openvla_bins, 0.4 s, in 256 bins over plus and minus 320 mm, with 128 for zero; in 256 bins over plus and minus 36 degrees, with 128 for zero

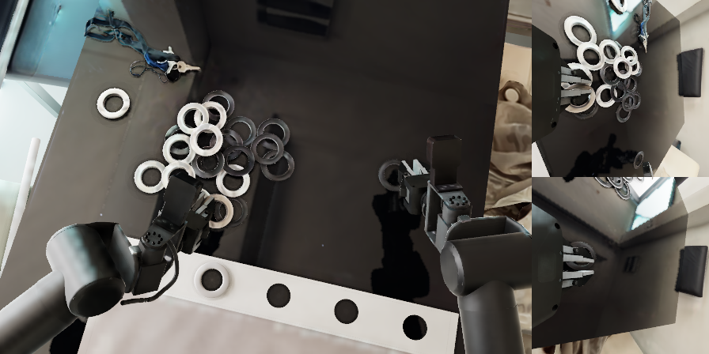R 279 -15 972, -7 -44 89, 99 -11 2, 18. L -117 49 950, 31 -38 87, 89 44 -12, 13. Camera 968, 0 -25 -97

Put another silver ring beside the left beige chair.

112 122 109 129 120 99 71 113 117 107 127 121 100 0
